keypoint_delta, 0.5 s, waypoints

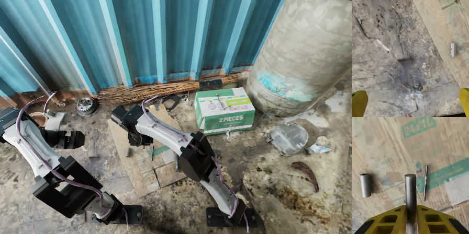R -121 745 371, 3 99 16, 100 -4 4, 10. L -387 643 320, 17 91 37, 98 -17 -3, 94. Camera 855, 2 82 56, 100 -3 0

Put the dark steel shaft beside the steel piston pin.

R477556489506499499486501497 L500500500504500499495500499
